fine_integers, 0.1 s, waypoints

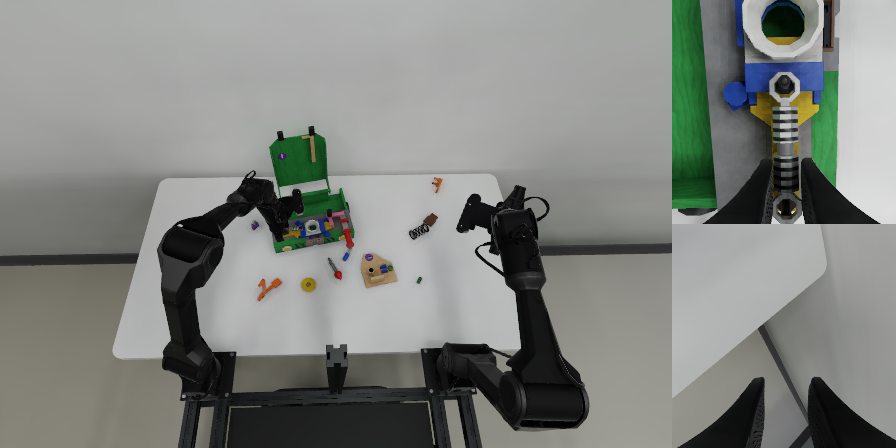R 270 -392 321, 53 -38 -76, 70 -30 64, 23. L 385 131 83, 5 -17 -98, -98 -19 -1, 12. Camera -126 -9 991, 50 -1 -87, -2 -100 1
27045,-39197,32104,20870,13065,3554,2261,38477,13112,8335,23415,-19250,2234,1229

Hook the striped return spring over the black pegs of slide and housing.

26999,-39202,32144,20785,13105,3504,2217,38238,13791,8599,23435,-19197,2092,0
